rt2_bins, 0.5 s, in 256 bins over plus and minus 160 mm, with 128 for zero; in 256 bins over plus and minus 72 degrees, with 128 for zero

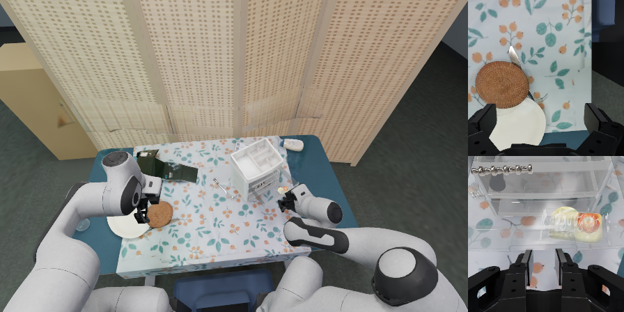R 422 -319 139, 56 32 -76, 49 -87 0, 24. L 327 247 295, 0 0 -100, -100 1 0, 85. Camera -92 -69 1140, 62 -2 -78, -4 -100 -1

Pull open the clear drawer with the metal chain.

0 117 123 130 128 128 128 217 128 128 128 128 128 128 0
